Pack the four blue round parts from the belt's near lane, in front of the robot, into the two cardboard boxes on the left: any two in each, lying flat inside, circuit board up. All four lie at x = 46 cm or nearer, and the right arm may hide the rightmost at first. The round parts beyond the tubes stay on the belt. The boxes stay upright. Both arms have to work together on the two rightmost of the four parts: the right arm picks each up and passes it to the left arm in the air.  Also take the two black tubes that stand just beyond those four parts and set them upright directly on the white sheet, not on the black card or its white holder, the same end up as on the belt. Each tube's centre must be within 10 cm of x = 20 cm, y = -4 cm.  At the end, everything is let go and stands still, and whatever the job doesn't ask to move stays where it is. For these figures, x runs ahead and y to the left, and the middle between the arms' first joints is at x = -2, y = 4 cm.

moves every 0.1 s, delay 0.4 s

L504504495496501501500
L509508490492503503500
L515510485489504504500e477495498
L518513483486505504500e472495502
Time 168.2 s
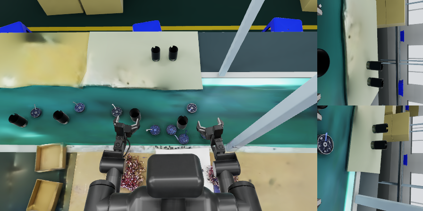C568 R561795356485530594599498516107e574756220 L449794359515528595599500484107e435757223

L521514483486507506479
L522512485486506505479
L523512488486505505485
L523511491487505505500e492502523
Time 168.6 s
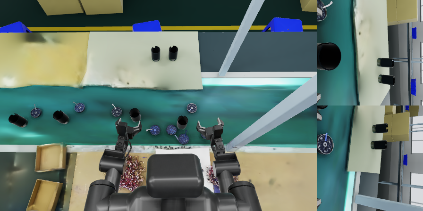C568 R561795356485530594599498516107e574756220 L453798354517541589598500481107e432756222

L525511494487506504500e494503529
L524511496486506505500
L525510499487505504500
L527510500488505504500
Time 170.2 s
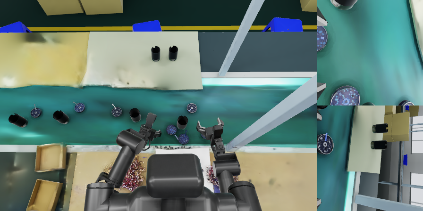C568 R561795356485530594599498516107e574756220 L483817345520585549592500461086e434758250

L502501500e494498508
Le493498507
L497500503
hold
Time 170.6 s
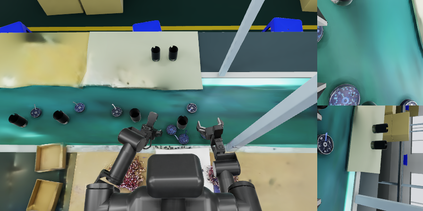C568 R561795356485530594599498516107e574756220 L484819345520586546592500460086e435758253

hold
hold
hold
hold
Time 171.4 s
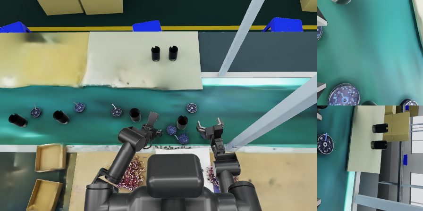C568 R561795356485530594599498516107e574756220 L485819345520586547592500460086e433757254

L480500495500497500500
L478501493500497500500e482498491
L480501493500497500500e482497493
L483500496500497501500
L487500496
L490500497
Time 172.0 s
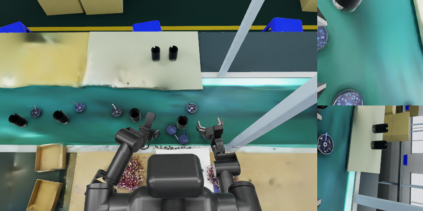C568 R561795356485530594599498516107e574756220 L480819344519586547593500463086e431757253

L491501497500499500500
L492500497500498500500
L493500497e491497498
L492500497e489497500
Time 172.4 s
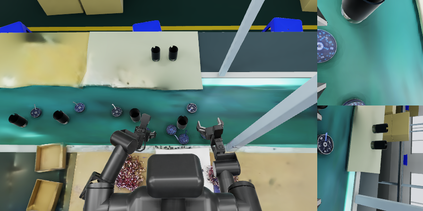C568 R561795356485530594599498516107e574756220 L474819342517586547594501466086e426756250

L493500499500499500500
L498500500
L499499500
hold
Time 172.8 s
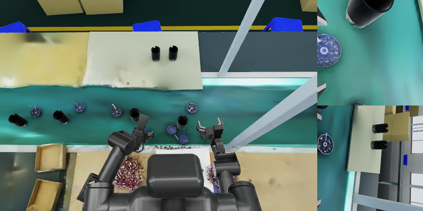C568 R561795356485530594599498516107e574756220 L471819341516587547595500467086e424756249

hold
hold
hold
L501508502
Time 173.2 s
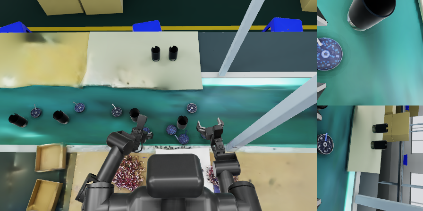C568 R561795356485530594599498516107e574756220 L470819341516586548595500468086e423756249

L502515504
L502517504
L502513505
L502510504
L502508504
L502507503
L502507503
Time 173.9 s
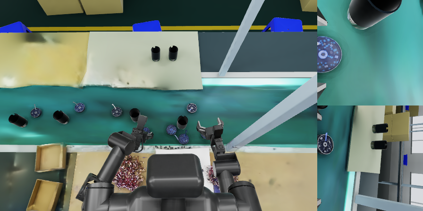C568 R561795356485530594599498516107e574756220 L470824342516587547595500468086e423756249

L502507503
L501505502500501500460
L501503502500501500460
L500502502500500501470
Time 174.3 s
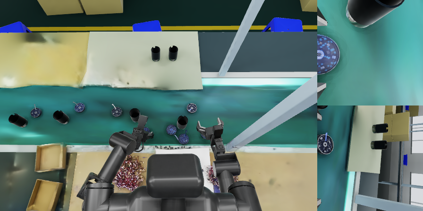C568 R561795356485530594599498516107e574756220 L470827344516587547595500469086e424756251

L500501501500500501481
L500501500500500501481
L499501500500500500481
L499493499
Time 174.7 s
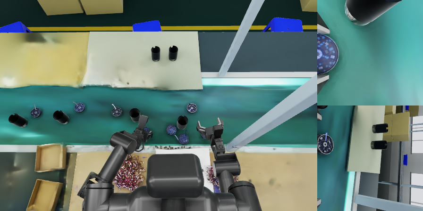C568 R561795356485530594599498516107e574756220 L471829344516587547595500468065e424756252

L498484499
Re518497502 L492477499500499500490
Re523496503 L485475498501498500490
L478475495501497500490
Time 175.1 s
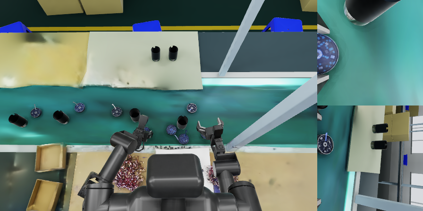C568 R561795356485530594599498516107e574755220 L471829344516587547595500468065e424756252

L475475492
L479481494500498500490
Re521495504 L476486494500497501490
Re522495504 L471488490500497500490
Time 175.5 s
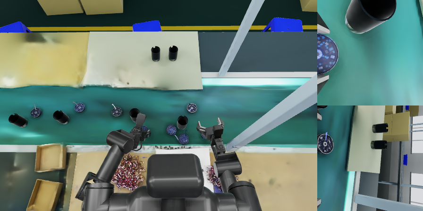C568 R561795356485530594599498516107e579755221 L467820343515587548595500469065e422755250

L473491492e478491489
L472494490500498500490e476489488
L467494490501497501490
L463495489500497501490
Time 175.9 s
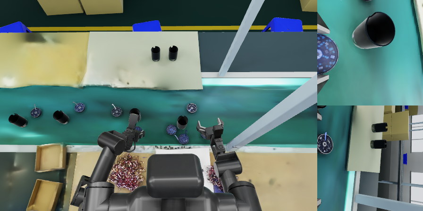C568 R561795356486529594599498516107e581754221 L458812340514587548596500472065e417754245

Re513496503 L476497491
Re513497503 L474496492500498500490
L471496490
L463496488500497501490
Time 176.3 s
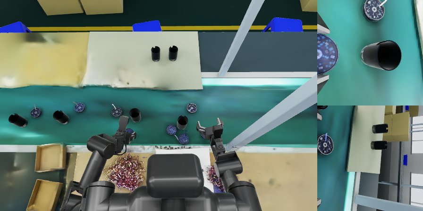C568 R561795356485530594599498516107e583754222 L446810336512587548597500476065e409750240

L475498491
L476498491500498500490e484485488
L470497490e482482485
L462498488500498501490
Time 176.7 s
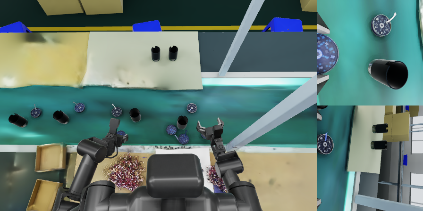C568 R561795356485530594599498516107e586753223 L434808332511587549598500478065e402745234

L475499491
L475499490500498501490
Re506498502 L469497489500497500490
Re506498502 L463498488500497501490
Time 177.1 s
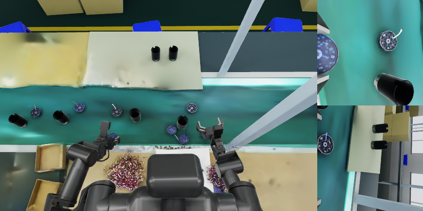C568 R561795356485530594599498516107e586753223 L423807329510587549598499481065e396739229

L474500491
L474500490500498501490
L469499489500498500490
L462499487499497501490
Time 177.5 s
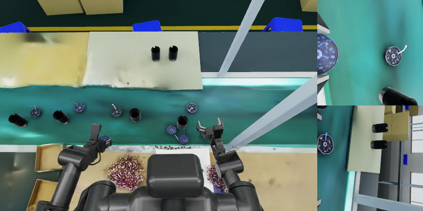C568 R561795356485530594599498516107e587752223 L412806325508586549599500484065e393734223

L474499491
R500500499 L474499491500498500490
R499500499 L469499490501498500490
R498501498 L462500487500497501490
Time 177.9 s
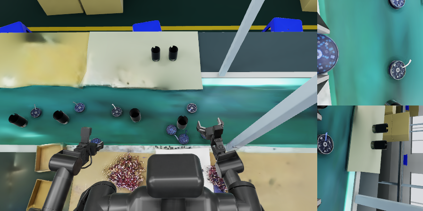C568 R561795356485530594599498516107e587752223 L400806321507587550599500486065e390729218

R498501498 L475500490
R489507489496501500500 L474499491499498501490
R479512481493503500500 L469499490500497500490
R472514476492503500500 L463499489500497501490
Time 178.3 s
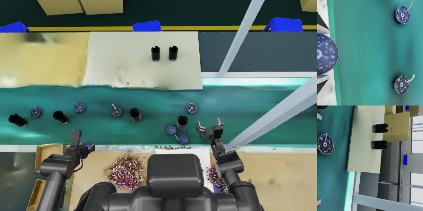C568 R561795356485529594599498516107e587752223 L389806317506586550599500489065e388724215

R480510483495501501500 L474500491
R482511483495501501479 L475499492500498501490
R479515480493503500479e496499493 L469498491501498500490
R473517477492502500485e495499493 L463499488500497500490
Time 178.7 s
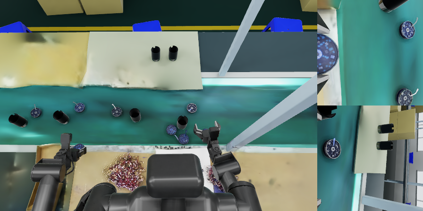C568 R556798351489536593599498513107e586752220 L377806313504587550600500492065e387721212

R481511484495500500500 L474499491
R482511484495502501500 L475499492500498501490
R479515480493503500500 L469498491
R474516478493502501500e494501497 L465499489500497501490
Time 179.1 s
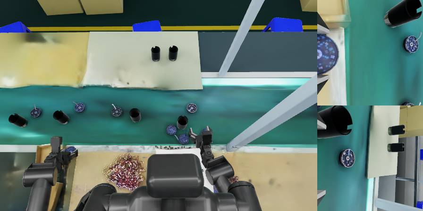C568 R548804343492544589600499510088e582752217 L366806309503587550600499495065e386718211

R482511484495501501500e501500501 L474499493
R485510487496500500500 L480499494
R487509489496501499500 L480498495500499500490
R487509489496501500500 L481499495
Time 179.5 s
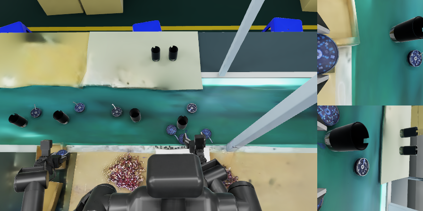C568 R540809336495552585600500507086e579753215 L354806304501587550600500498065e385716211

R489507490497501500500e502501503 L485498497
R492507492497501500500e505500505 L488498498501499500490
R493504495 L490498499
R495503496499501500500 L491498499
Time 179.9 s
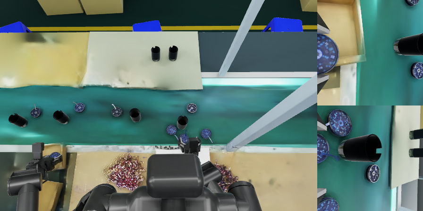C568 R534813330496557582600500505086e578753215 L346806301500587549600500500065e384715211

R495504495498501500500 L492498500
R494504495e504501505 L492498500500499501490
R494504494498501500500e507500506 L492498500
R497503497 L494498500
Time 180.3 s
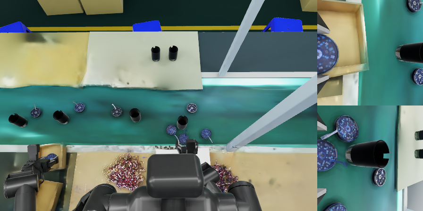C568 R531816327497560580600500504086e578753216 L342806299500587550600499501065e384715212

R498500499 L497498501
L499498502
L499498502
L499498502
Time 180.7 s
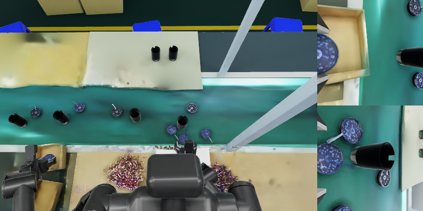C568 R529817325498562579600500502086e579753217 L339806299499587549600500502065e383715213

L500499502
hold
hold
hold
hold
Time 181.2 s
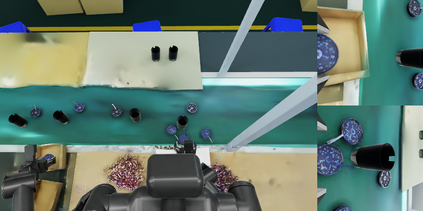C568 R529817325498562579600500502086e579753217 L338805299499587549600500502065e383715213

L499510499
L498521498
R500508505 L500526497
R500513509 L501523499
R499513510e501504515 L501519500
R499509509e504503515 L501515500
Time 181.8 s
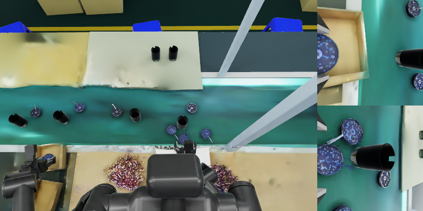C568 R529817325498562579600500502086e579753217 L338808299498587550600501502065e383716214

R500508508 L502512500
R500506506 L502510500
R499505505 L501510499
R498504505 L501509499
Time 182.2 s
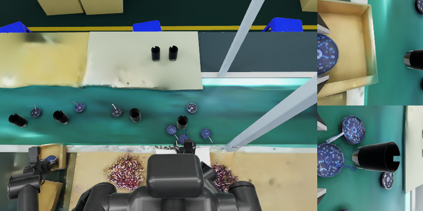C568 R529822328498562578600500502086e578755220 L337816299498587550600501502065e384720217

R499504505 L501509499
R499503504e505501509 L502507500
R499502504e506500509 L502505499
R500502504501499500460 L501504499500500500514
